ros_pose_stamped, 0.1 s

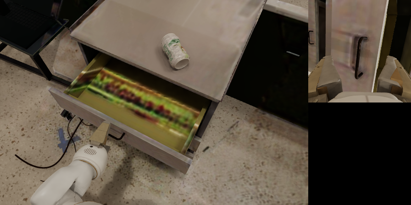R 454 41 629, 87 16 -46, 45 9 89, 92. Camera 279 -222 1330, 45 23 -86, 45 -89 0
pose: {position: {x: 0.4535, y: 0.0410, z: 0.6288}, orientation: {x: 0.543, y: 0.659, z: 0.398, w: 0.334}}
gripper: {position: 0.0921}

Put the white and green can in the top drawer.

pose: {position: {x: 0.4456, y: 0.0385, z: 0.6400}, orientation: {x: 0.535, y: 0.667, z: 0.395, w: 0.335}}
gripper: {position: 0.1004}
